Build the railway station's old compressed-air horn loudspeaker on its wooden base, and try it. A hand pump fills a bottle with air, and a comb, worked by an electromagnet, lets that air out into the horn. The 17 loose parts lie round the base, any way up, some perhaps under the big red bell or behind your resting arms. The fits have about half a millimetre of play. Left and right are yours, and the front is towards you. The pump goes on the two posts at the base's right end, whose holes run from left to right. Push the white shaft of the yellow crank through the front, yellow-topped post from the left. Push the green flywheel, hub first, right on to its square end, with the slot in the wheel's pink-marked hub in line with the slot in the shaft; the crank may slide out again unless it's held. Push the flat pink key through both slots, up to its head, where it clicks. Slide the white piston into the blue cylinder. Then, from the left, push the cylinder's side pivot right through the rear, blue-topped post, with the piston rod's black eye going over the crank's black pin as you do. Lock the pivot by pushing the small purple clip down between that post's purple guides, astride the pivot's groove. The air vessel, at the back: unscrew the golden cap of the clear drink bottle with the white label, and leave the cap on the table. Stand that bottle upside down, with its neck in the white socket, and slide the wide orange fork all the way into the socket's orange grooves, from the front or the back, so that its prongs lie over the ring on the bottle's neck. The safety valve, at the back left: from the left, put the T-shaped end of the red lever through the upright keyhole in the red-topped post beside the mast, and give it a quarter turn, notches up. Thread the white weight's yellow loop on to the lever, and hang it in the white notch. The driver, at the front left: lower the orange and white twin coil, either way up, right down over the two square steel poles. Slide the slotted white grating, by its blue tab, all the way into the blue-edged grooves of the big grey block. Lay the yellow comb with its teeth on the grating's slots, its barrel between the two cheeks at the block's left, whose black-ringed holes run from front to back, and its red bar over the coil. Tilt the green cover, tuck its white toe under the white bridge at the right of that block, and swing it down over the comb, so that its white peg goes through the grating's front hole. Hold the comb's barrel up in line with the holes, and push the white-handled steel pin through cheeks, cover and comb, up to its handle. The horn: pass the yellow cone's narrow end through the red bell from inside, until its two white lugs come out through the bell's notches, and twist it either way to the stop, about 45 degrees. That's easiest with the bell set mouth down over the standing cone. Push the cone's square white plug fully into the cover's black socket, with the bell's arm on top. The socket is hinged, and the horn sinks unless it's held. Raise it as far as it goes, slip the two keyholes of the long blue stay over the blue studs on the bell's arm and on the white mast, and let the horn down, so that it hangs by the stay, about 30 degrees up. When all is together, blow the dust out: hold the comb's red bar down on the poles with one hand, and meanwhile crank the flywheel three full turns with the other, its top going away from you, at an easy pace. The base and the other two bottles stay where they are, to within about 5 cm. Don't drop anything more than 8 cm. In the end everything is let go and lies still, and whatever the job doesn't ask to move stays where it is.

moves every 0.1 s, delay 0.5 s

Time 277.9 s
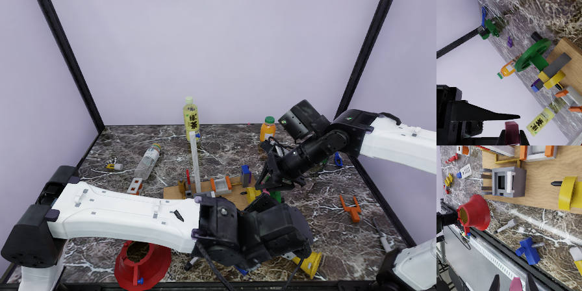C541 R525616340438578501577561516022 L529615330538546581438577485012

R520470499
R515478497
R511487496
R507494496
R505495498
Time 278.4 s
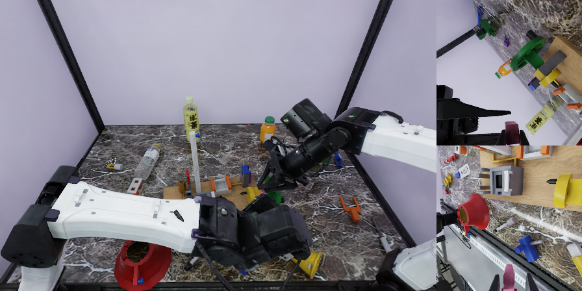C541 R527615340438579500578561514022 L528616330536547581437576484012

R504494499
R503494500
R503494500
R502494500
R501496500
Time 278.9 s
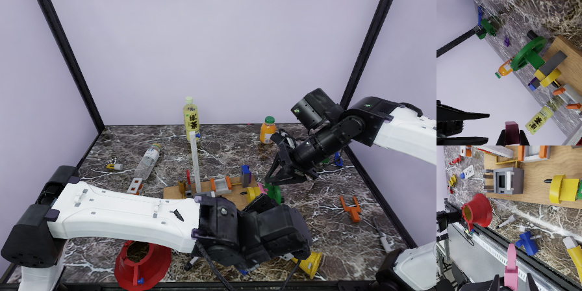C541 R530610340438578500577562514022 L528616330536547581437576484012

R500498500
hold
hold
hold
R507502503502501497500 L500501502498499499490
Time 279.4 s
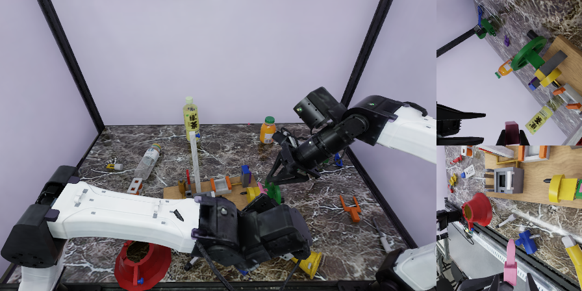C541 R531609340437578501577562516022 L528616330536547581437576484012

R515502505504501495500 L500502504495498497490
R529503509507501491500 L500503507491497495490
R541504512511502488500 L499507509487496495490
R544504512513502486500 L498511511485496496490
R548506511514501484500 L498515512483496496490
R550509511514501483500 L499520510482496497490
R553512512513501482500 L499524509480496497490
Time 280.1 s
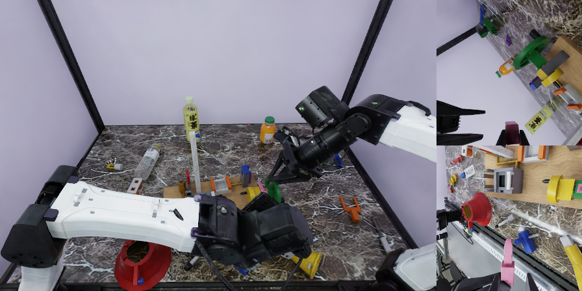C541 R533608340438578502578561516022 L528614330536546581439578483012

R554514512513501481500 L500525509479496497490
R555517511512501480500 L500529509479496498490
R554518510512501479500 L501533508479496499490
R554518511512501479500 L501534508478496498490
R554516511512501479500 L501533507477496497490
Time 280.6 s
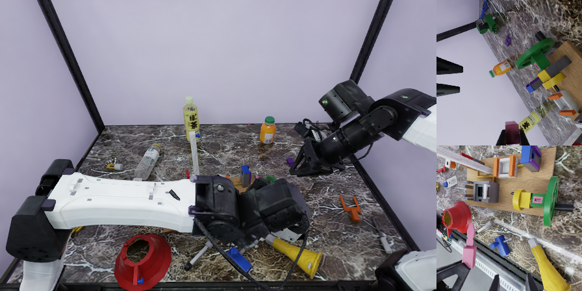C541 R548607345447583516584549522022 L528611335537553577450581468012

R550515511511501481500 L501531507478497497490
R542514510509500483500 L501530508476496496490
R535512509508499485500 L502530509474496495490
R523511509505499489500 L503531510471495494490
R515509508503500492500 L502532511470494493490
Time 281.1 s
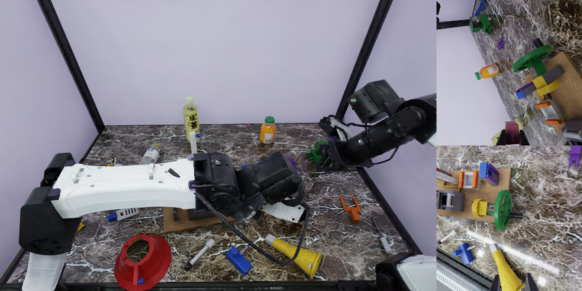C541 R566608349463587532592530526022 L527611340537563568461577450012

R508508506502500494500 L502532509469494493490
R505508506501501495500 L502531507469495492490
R505508505501501496500 L504530506468495492490
R505508505501501496500 L504529506468495491490
R504507504500501497500 L505528506468495491490
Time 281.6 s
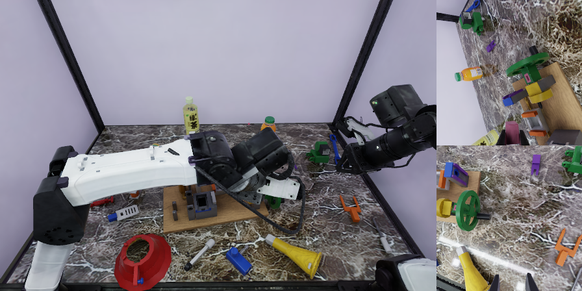C541 R579610351475588541595514528022 L527613346540572556475568431012

R502504503 L504529505468495491490
R501502502 L505528504467495491490
R500502501 L505526504467495490490
R499502500 L505525504467496489490
L505524504467496489490
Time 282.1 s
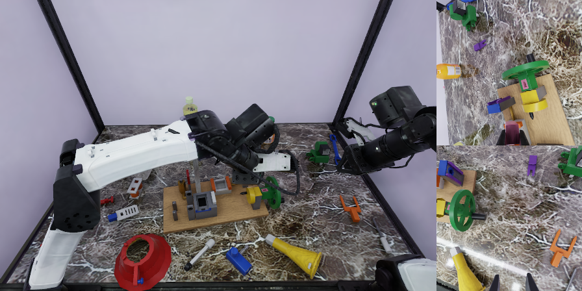C541 R580611352477588542595511528022 L527615354546580539492548413012

L506522503468496489490
L508520502470497489490
L508519499474498491490
L508516498477499491490
L509514498479500491490
